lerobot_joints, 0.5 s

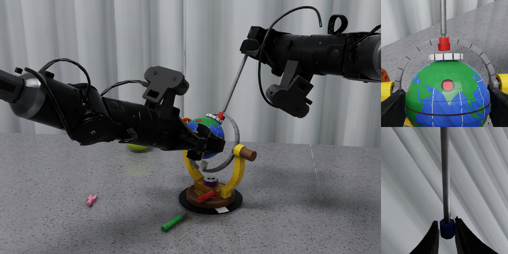R joints 12 100 -86 -82 -35 -68, 496 -86 263, 73 68 -6, -57 66 50, 13. L joints -34 98 -64 37 -11 -34, 415 -6 127, 71 -60 -37, -65 -76 -3, 73. Camera -311 -83 391, 94 12 -32, 13 -99 0
{"right_j1.pos": 11.8, "right_j2.pos": 99.6, "right_j3.pos": -85.6, "right_j4.pos": -81.8, "right_j5.pos": -34.8, "right_j6.pos": -68.5, "right_grip.pos": 13, "left_j1.pos": -34.1, "left_j2.pos": 97.9, "left_j3.pos": -63.8, "left_j4.pos": 37.3, "left_j5.pos": -10.9, "left_j6.pos": -33.6, "left_grip.pos": 73}

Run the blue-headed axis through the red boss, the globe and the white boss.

{"right_j1.pos": 11.8, "right_j2.pos": 99.6, "right_j3.pos": -85.6, "right_j4.pos": -81.8, "right_j5.pos": -34.8, "right_j6.pos": -68.5, "right_grip.pos": 0, "left_j1.pos": -35.3, "left_j2.pos": 98.6, "left_j3.pos": -62.4, "left_j4.pos": 15.6, "left_j5.pos": -13.7, "left_j6.pos": -13.2, "left_grip.pos": 33}
